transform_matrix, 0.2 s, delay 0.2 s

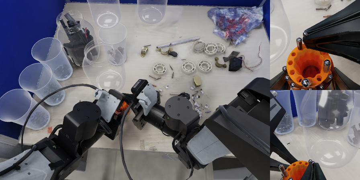R 263 53 81, 53 82 -20, 84 -55 -2, 3. L 244 77 42, 71 -40 -57, -50 -87 -1, 53. Camera 51 4 564, 44 4 -90, 5 -100 -2
right matrix: 0.120 0.837 0.533 0.263 0.155 -0.546 0.823 0.053 0.981 -0.016 -0.195 0.081; gripper: 0.003
left matrix: 0.494 -0.496 0.714 0.244 -0.287 -0.868 -0.405 0.077 0.821 -0.005 -0.571 0.042; gripper: 0.053

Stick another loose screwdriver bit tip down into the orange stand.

right matrix: 0.120 0.832 0.542 0.265 0.155 -0.555 0.817 0.051 0.981 -0.014 -0.196 0.080; gripper: 0.015
left gripper: 0.042
